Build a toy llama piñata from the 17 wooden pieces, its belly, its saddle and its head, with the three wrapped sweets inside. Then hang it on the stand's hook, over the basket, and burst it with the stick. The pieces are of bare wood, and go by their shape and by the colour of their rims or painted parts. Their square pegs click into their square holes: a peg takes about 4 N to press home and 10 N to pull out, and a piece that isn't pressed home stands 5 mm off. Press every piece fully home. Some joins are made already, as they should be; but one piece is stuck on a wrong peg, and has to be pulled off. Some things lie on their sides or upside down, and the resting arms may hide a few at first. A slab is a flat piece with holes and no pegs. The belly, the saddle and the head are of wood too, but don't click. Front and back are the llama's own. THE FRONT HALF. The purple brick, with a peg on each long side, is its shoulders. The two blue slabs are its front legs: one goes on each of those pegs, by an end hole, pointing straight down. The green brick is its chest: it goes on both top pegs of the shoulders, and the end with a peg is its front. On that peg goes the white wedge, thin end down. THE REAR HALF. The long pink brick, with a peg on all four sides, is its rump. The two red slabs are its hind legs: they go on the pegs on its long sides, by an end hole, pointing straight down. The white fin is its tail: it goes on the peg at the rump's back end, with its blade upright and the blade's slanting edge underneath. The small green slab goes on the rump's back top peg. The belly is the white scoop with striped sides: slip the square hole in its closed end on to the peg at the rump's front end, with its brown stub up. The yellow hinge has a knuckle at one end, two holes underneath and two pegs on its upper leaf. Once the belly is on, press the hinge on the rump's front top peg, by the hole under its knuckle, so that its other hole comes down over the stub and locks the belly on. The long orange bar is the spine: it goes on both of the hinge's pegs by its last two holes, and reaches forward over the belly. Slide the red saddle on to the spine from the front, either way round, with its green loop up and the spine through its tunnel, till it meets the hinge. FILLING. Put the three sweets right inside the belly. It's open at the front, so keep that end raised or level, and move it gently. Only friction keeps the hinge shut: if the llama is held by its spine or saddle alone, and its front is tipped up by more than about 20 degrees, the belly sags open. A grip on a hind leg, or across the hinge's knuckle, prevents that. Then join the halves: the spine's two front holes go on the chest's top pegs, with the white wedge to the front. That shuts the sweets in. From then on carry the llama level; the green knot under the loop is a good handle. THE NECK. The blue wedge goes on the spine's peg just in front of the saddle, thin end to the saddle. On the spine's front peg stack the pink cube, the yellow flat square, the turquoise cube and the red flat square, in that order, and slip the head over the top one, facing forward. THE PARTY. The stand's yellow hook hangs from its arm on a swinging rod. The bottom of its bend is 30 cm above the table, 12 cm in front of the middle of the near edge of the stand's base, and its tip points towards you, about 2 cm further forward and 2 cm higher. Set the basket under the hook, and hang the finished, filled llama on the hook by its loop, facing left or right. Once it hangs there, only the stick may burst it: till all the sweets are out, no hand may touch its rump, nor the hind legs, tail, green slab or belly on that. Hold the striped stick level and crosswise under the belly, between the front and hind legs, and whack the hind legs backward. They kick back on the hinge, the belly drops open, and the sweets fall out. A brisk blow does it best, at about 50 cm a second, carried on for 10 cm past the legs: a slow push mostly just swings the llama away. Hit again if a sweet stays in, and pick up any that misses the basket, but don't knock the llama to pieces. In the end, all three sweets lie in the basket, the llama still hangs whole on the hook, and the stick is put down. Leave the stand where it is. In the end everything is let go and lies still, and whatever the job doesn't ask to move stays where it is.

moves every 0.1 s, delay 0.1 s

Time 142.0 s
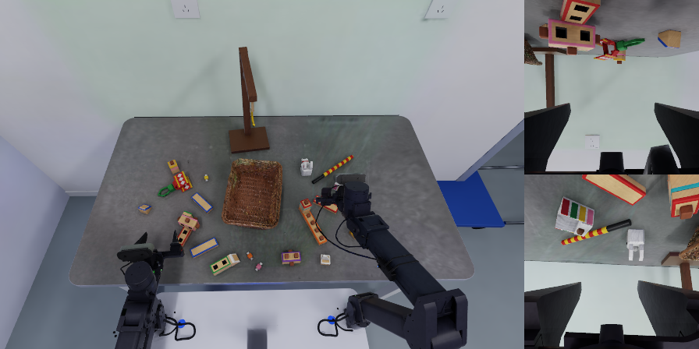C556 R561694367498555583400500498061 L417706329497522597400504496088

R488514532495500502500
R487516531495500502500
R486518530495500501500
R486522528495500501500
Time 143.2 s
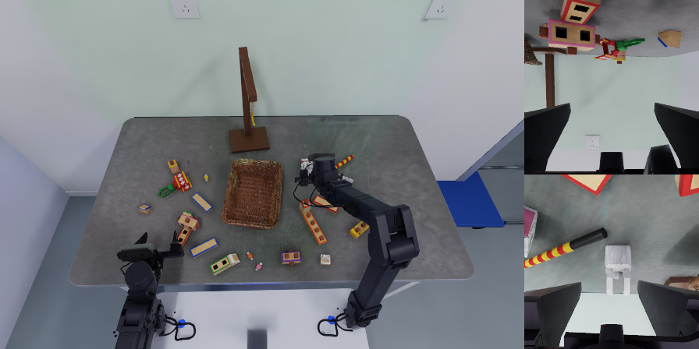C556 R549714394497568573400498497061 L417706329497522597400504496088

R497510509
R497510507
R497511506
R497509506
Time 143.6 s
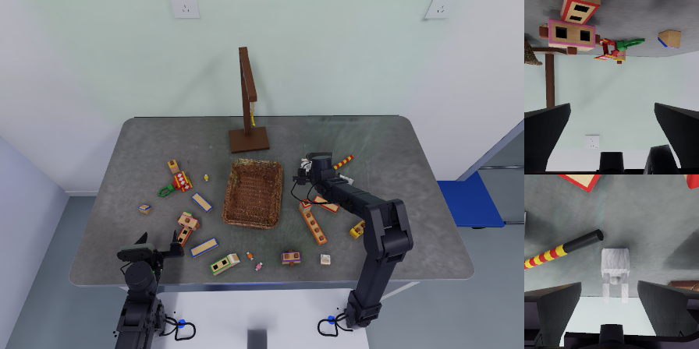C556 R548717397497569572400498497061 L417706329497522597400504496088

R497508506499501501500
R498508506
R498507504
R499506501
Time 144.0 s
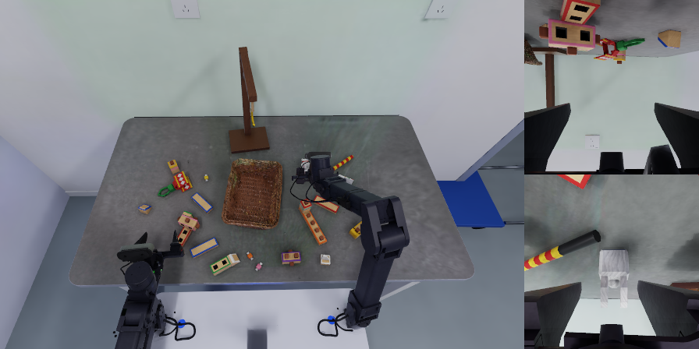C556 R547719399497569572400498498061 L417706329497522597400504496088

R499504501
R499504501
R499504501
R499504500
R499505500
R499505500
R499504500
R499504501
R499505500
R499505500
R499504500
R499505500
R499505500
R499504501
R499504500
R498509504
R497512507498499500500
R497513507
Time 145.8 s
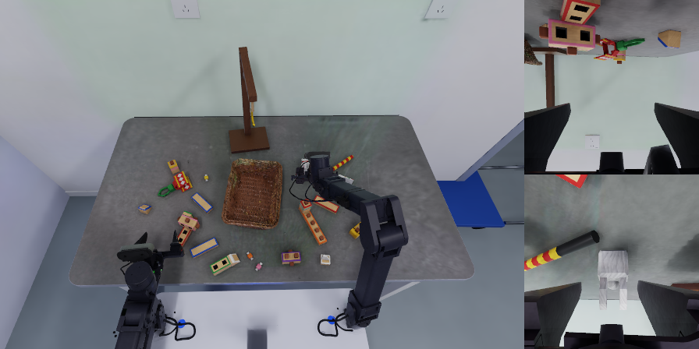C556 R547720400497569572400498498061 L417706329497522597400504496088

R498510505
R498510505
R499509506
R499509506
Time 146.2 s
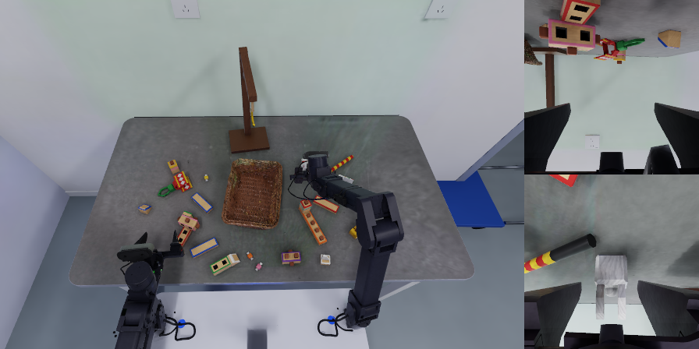C556 R546723401497570571400498498061 L417706329497522597400504496088

R499509507
R500508505
R500507502
R500505502
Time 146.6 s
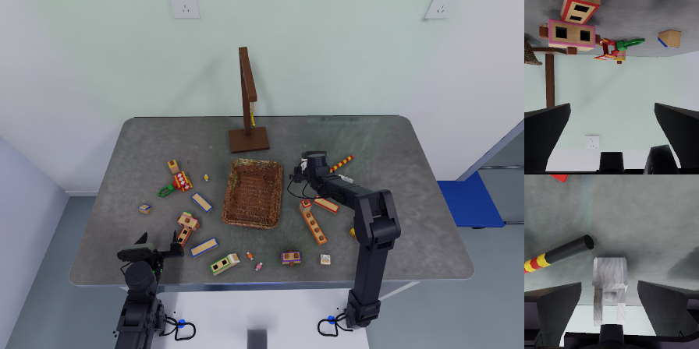C556 R546724403497570571400498498061 L417706329497522597400504496088

R500505501
R500505501
R500505501
R500505501
R500505501
R500505501
R500503500
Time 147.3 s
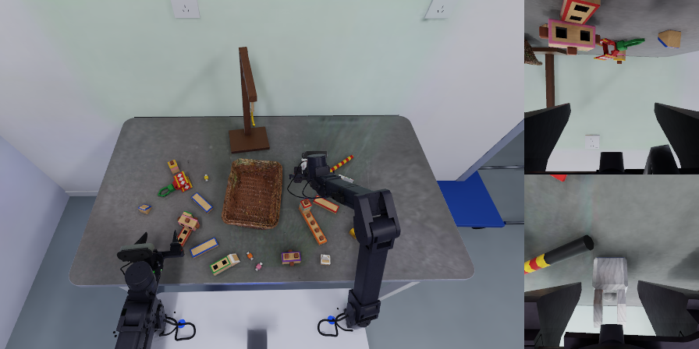C556 R546725403497570571400498497061 L417706329497522597400504496088

hold
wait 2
R500503503
R500505505
R500506505
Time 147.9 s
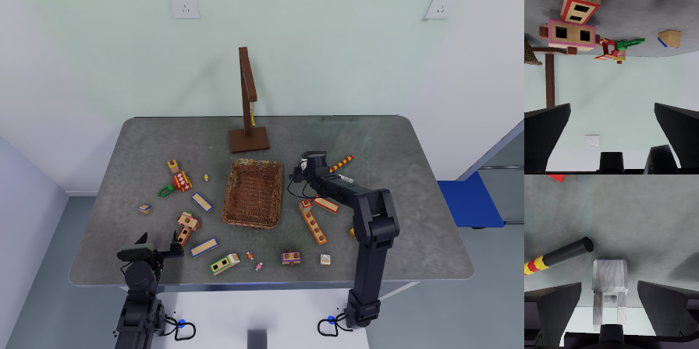C556 R546726404496570571400498497061 L417706329497522597400504496088

R499506505
R499504504
R500503503
R500503503
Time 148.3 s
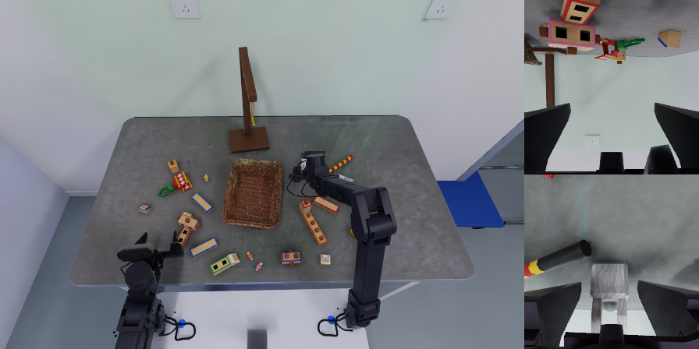C556 R546728406496570571400498497061 L417706329497522597400504496088

R500502502500500500460
R500502501500500500460
R500501501500500500460
R500501500500500500461
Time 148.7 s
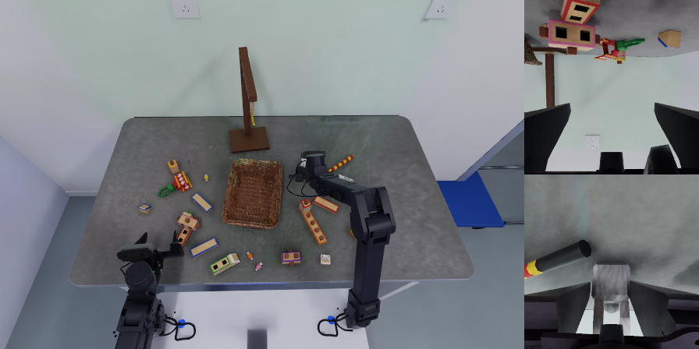C556 R546728406496570571400498497041 L417706329497522597400504496088

R500501500500500500461
R500501500500500500461
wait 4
R503489500
R505476501500501500490
R519475503500505500490
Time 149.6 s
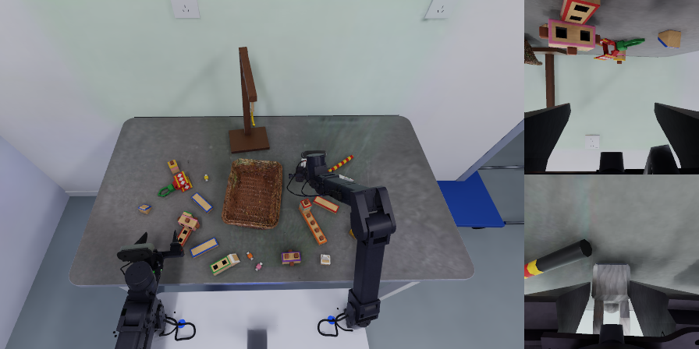C556 R546727406496571570400498497041 L417706329497522597400504496088

R531479506501508500490
R534488504500509500490
R536493502499510500490
R536494503500510500490
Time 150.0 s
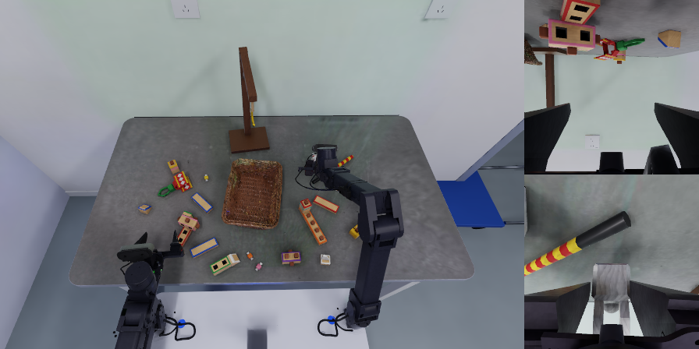C556 R557721408502571571400498506041 L417706329497522597400504496088

R538495503501510500490
R540495502501511500490
R539494501501511500490
R538494501501510500490
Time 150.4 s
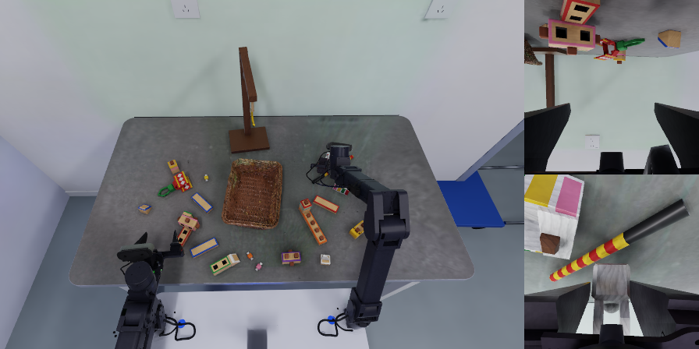C556 R571721409511571570402498518041 L417706329497522597400504496088

R539494499501510500490
R540495497501511500490
R539495497500511500490
R538494496501510500490
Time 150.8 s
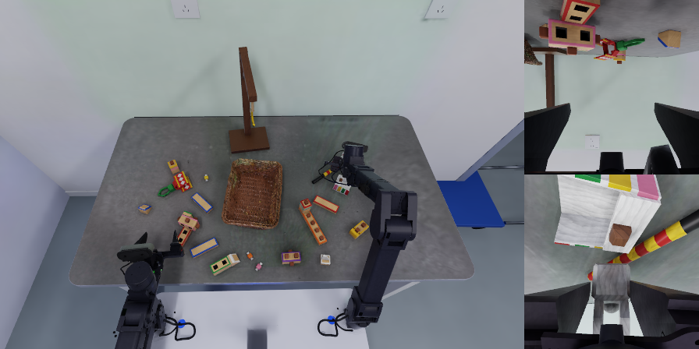C556 R586721409519571568405498530041 L417706329497522597400504496088

R536495495501510500490
R533496494500509500490
R524495496500507500490
R517500497501505500490
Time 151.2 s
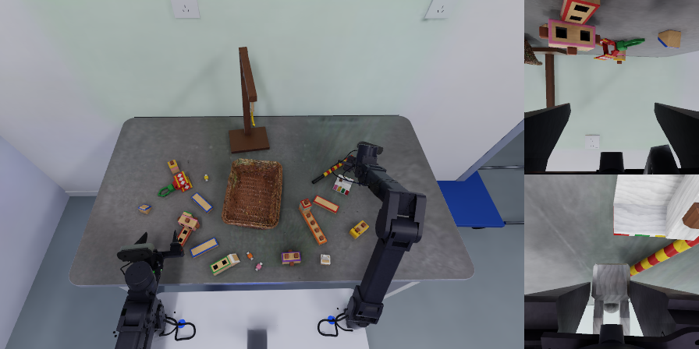C556 R599720407527571565409497541041 L417706329497522597400504496088

R513505498501504500490
R511507498501504500490
R510507498500503500490
R508505499
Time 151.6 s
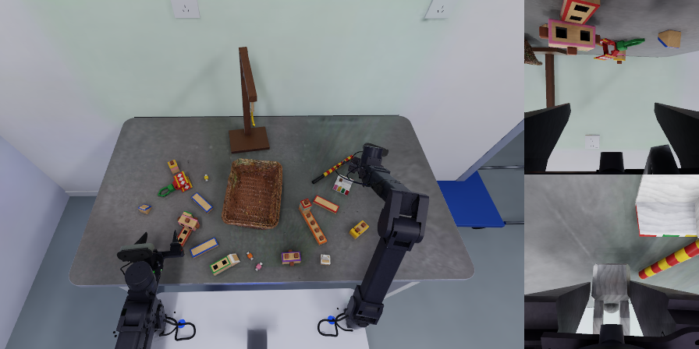C556 R604722406529571564410497544041 L417706329497522597400504496088

R507504499501503500490
R506504499
R507504499
R507504499500503500490
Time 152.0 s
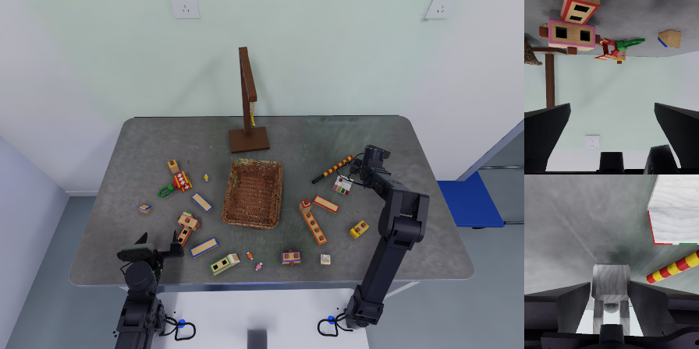C556 R606724406531571564411497546041 L417706329497522597400504496088

R504502500
hold
R501497501
R501497501
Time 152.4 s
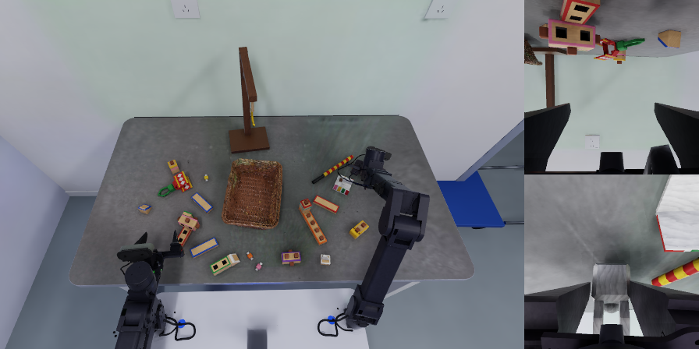C556 R607726406531571563412497547041 L417706329497522597400504496088

R501498500
R501498500
R501498500
R501498500
R501498500
R501498500
R501498500
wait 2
R500502501
R500505501
R500507501
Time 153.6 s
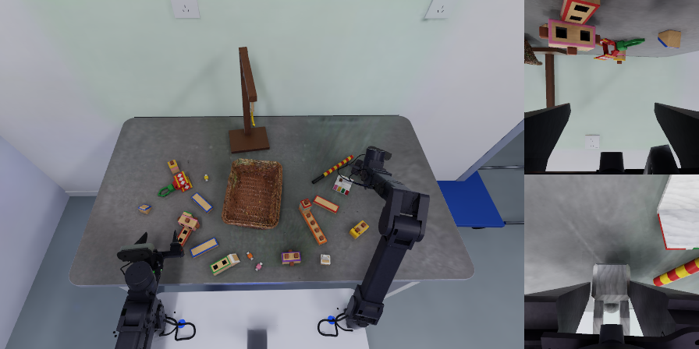C556 R607725406532571563412497548041 L417706329497522597400504496088

R500508500
R500509499
R500509500
R500507500
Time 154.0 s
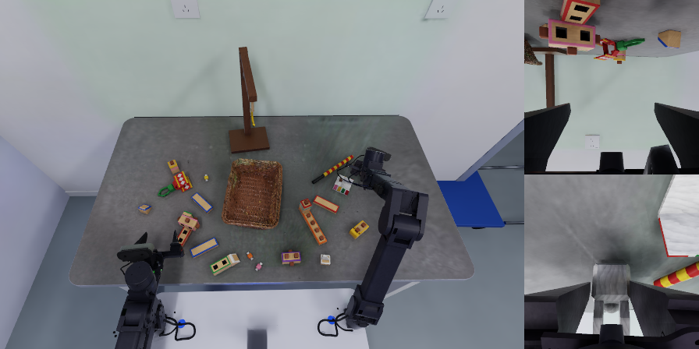C556 R607727406532571563412497548041 L417706329497522597400504496088

R500505499
R500504499
R500504499
R500503500
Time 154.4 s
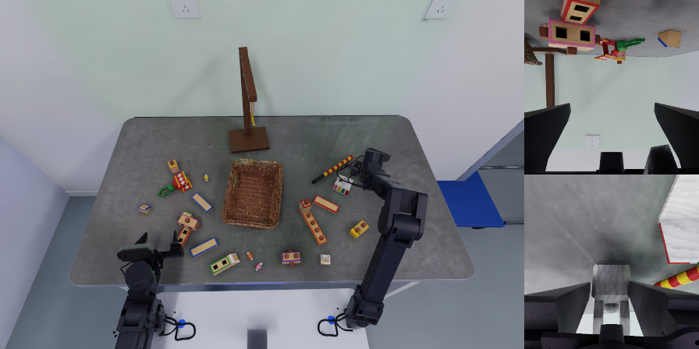C556 R607728406532571563412497548041 L417706329497522597400504496088

R500503499
R500503499
R500503499
R500503499
R500503499
R500503499
R500502499
R500502499
R500502499
R500502499
R500502499500499500516
R500502499500499500516
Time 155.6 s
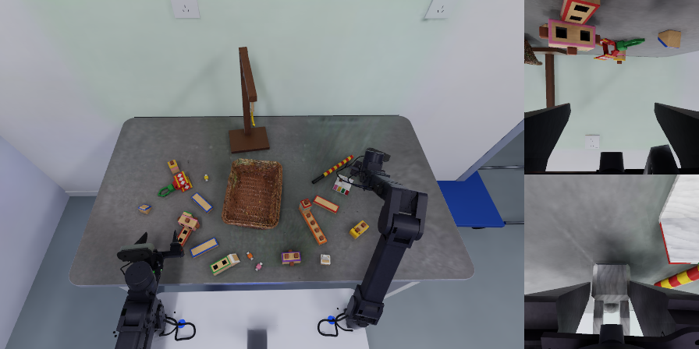C556 R608728406532570563412497548041 L417706329497522597400504496088

R500501499500500500513
hold
R498499501
R498499501
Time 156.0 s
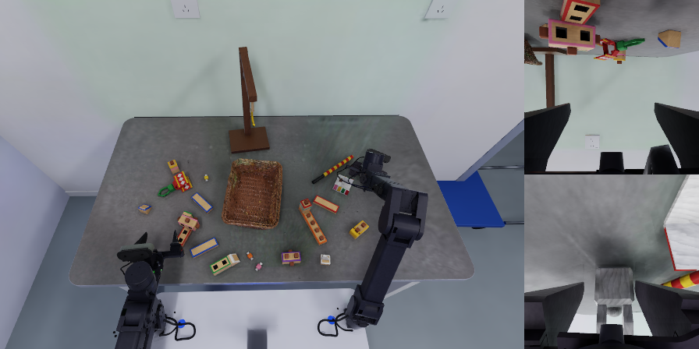C556 R608729405532571563413497548055 L417706329497522597400504496088

R498498502
R494489494
R490480486
R479475491499497502489
R469477500497495505489
R470486501496495505494
